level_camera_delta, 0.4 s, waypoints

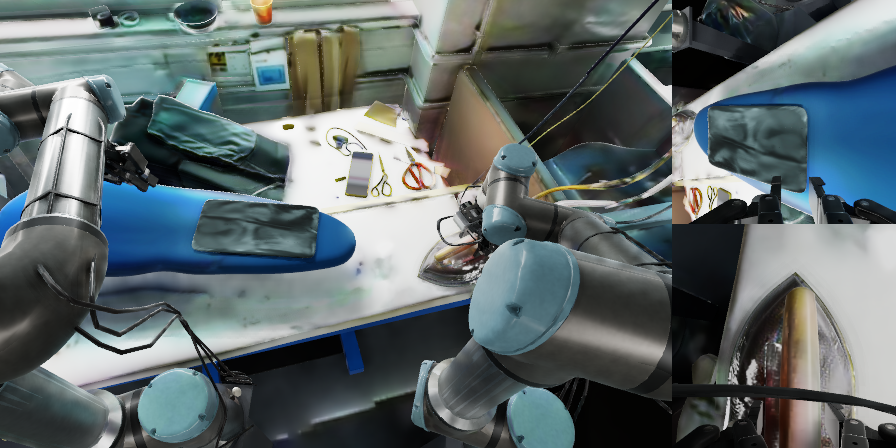R 353 890 541, 0 100 0, -43 0 90, 54. L -394 686 564, 58 82 -3, -82 58 4, 26. Camera 972, 1 83 56, 100 -1 0

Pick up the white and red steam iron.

R500506500500500500501 L500500500499500501501
